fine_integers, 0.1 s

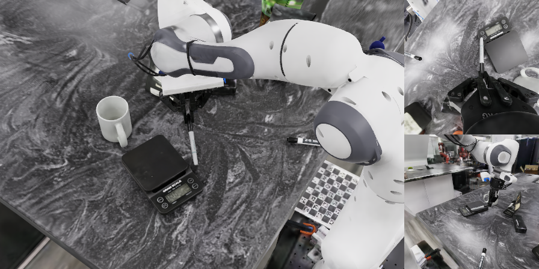R 496 -95 92, -18 19 -96, 77 64 -2, 12. Camera 60 600 1186, 28 -50 -82, -87 -50 0
49606,-9487,9224,-12277,-26156,-1334,1213

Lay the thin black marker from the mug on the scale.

45623,-9329,7289,-11344,-25434,-1899,0
